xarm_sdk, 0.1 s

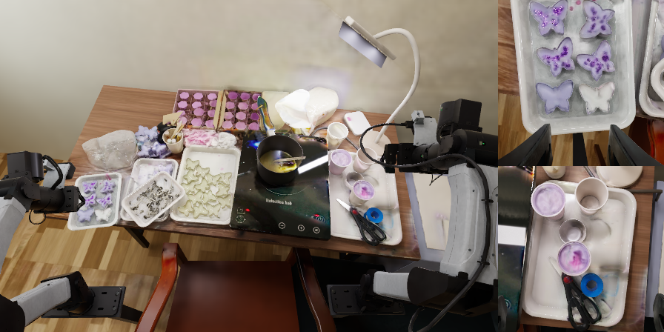R 278 -446 301, 47 -1 -88, -2 -100 0, 98. L 243 433 137, 36 -4 -93, 5 -100 6, 39. Camera -119 -38 916, 53 -3 -85, -1 -100 3
right.set_servo_cartesian([278.3, -445.5, 301.3, -179.9, -28.2, -1.0])
right.set_gripper_position(850)
left.set_servo_cartesian([243.0, 433.3, 136.9, 176.2, -21.2, 4.5])
left.set_gripper_position(335)

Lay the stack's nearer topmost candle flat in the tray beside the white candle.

finish()
